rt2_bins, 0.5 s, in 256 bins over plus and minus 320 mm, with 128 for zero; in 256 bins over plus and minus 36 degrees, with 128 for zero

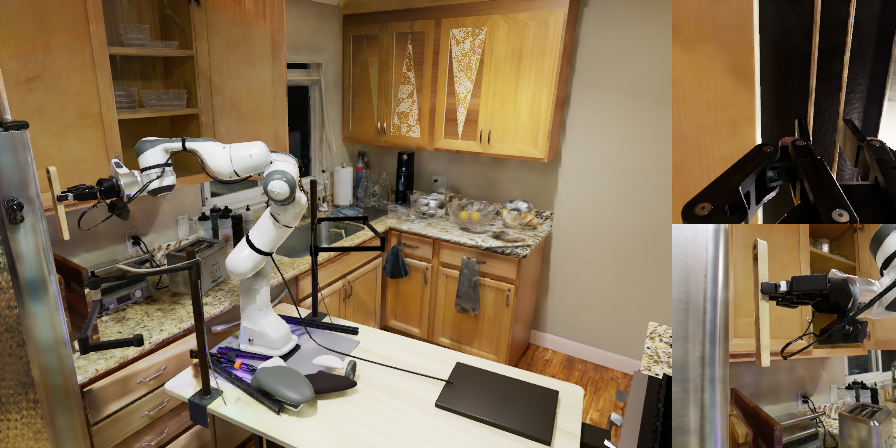R 364 420 618, 29 96 -3, -96 29 0, 26. Camera -994 1187 959, 46 -83 -31, -88 -48 0

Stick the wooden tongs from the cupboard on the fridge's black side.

0 131 140 128 129 128 128 255
